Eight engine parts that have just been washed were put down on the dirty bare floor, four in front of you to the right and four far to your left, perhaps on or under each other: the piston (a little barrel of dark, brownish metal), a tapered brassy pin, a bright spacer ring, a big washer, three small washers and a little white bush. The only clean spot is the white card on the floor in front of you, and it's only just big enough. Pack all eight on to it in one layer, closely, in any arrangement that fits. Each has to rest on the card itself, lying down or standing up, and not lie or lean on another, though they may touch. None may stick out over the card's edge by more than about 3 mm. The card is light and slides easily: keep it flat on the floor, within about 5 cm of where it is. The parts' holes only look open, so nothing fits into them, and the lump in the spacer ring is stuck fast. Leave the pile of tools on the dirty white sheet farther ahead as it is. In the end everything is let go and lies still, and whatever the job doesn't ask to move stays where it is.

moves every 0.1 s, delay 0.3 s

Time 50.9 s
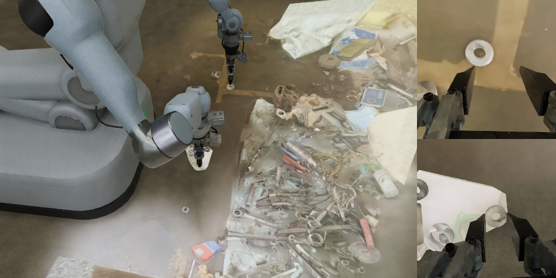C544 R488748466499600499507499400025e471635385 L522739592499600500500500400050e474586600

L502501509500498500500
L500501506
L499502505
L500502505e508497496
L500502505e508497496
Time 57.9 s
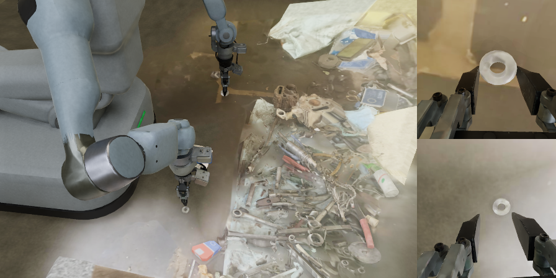C544 R477742420500600499495499400038e450616349 L515744575499600500503500400040e481586596

R499502496 L500492501
R500501496 L500492501
R500501496 L500496501
R500501497
hold
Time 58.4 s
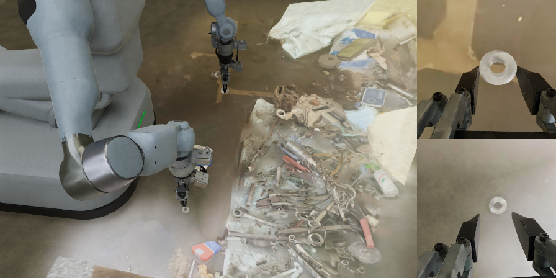C544 R477742419499600499495499400038e449616349 L515740575499600500503500400040e479584598

hold
hold
hold
hold
hold
hold
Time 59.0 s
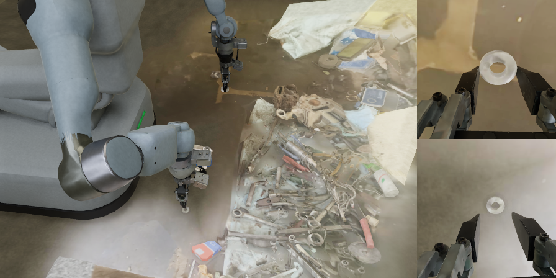C544 R477742418499600499494499400038e449616348 L515739575500600500503500400040e478583598

L496498490500502500490
L493497480500504500490
L491496469499505500490
L491496465500506500490
L490496462499506500490
L490496461499506500490
L490496464499506500490
L490496462499507500490e504508496
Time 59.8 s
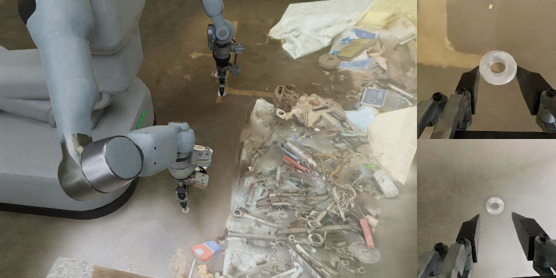C544 R477742418499600499494499400038e449616348 L511738564499600501496501400040e480583597

L490497463499507500490e504510495
L488498461499506500490
L489498463499507500490
L488498462499507501490
L489498464499507500490
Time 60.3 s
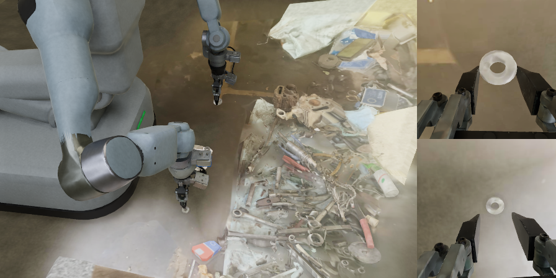C544 R477742418499600499494499400038e449616348 L506736547499600501484501401040e483586594

L489498463499507500490e508514489
L488499464499505500490e507516489
L488500462499504500490
L488500463499504500490
L489501463499504500490
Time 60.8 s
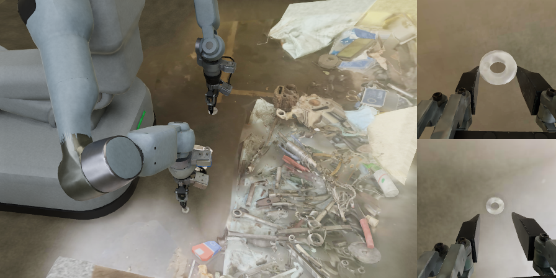C544 R477742418499600499494499400038e449616348 L501736530499600501472501404040e489591588

L489502464499505501490
L488502464499505501490e508520482
L490503466500505500490e505521482
L488505465500505500490
L489506464499505500490
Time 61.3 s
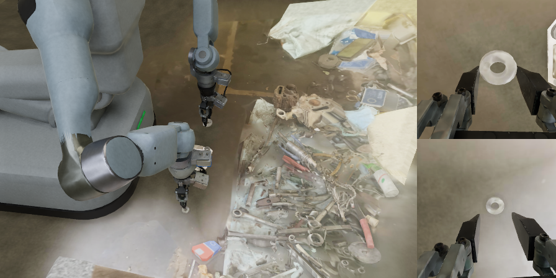C544 R477742418499600499494499400038e449616348 L495736512499600501465500406040e496599579

L490506466499505500490
L491507467500505500490
L491507466500505500490
L491506468500504500490e500521477
L493506473500504500490e498519482
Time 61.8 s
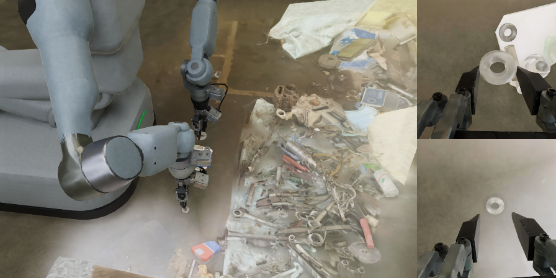C544 R477742418499600499494499400038e449616348 L489739495499600501455500410040e500608567

L494505479
L496504483500502500490
L497503486500502500490
L497503488499502500490
L498502492
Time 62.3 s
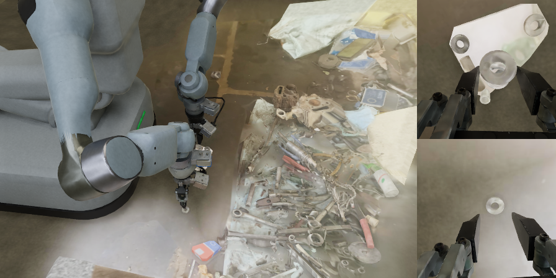C544 R477742418499600499494499400038e449616348 L485741481499600501449500414040e501616556

L498503493
L498504493500501500490
L499505493
L500503496
L500504498
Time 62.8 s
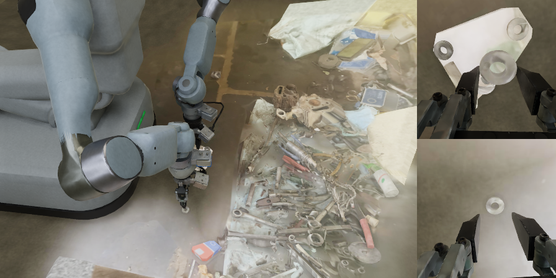C544 R477742418499600499494499400038e449616348 L484743477499600500446500416040e501619552

L500505498
L500504498
hold
hold
hold
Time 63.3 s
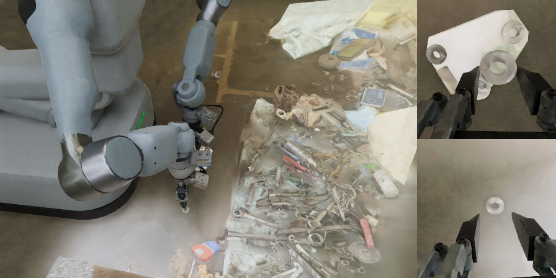C544 R477742418499600499494499400038e449616348 L483745475499600501446500416040e501620550

hold
R500508500 L500505499
R500515500 L500509499
R499517500 L499510500
R498516499 L499509501
R498513499 L500507501
R498511499 L501506501
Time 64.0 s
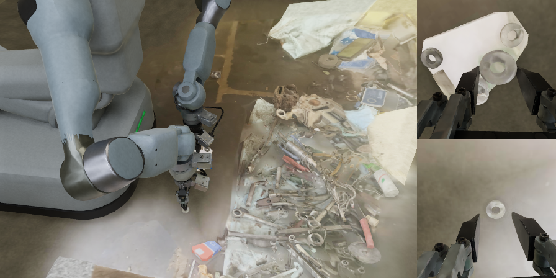C544 R477746418499600499494499400038e449617349 L484747474499600500446500416040e501621549

R499508500 L500504500
R499506501 L499503500
R499504501500500500477 L500502500500501500514
R499502501500500500477 L500501501500501500506
R499501501500500500483
